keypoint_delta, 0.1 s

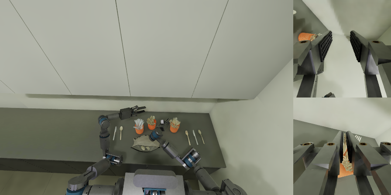R 213 1094 689, 50 45 74, 83 -50 -25, 6. L -35 874 655, 83 31 47, 21 -95 25, 34. Camera 1283, -1 74 67, 100 1 0

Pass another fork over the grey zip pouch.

R499490494502493501493500503 L500500500501496501499504499
